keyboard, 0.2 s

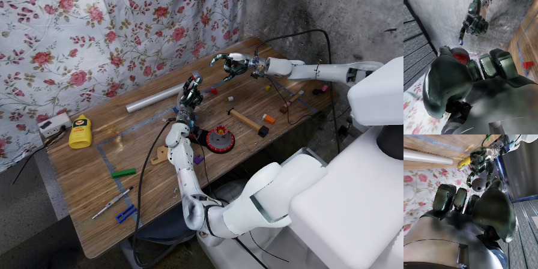R 72 694 827, -76 11 -64, 63 36 -69, 75, tips 34 -115 246, 36 -207 247, 37 -138 147, 59 -137 142, 72 -143 123. L -15 703 806, 64 -65 42, -10 47 88, 56, tips -38 140 233, -37 210 231, -9 153 138, 12 156 132, 27 165 118. Camera 1002, 0 81 59, 100 0 0

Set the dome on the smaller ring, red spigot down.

R> a13 r8 w6 k3 q1 z3 L> d10 r14 s3 i2 q1 l8 x43
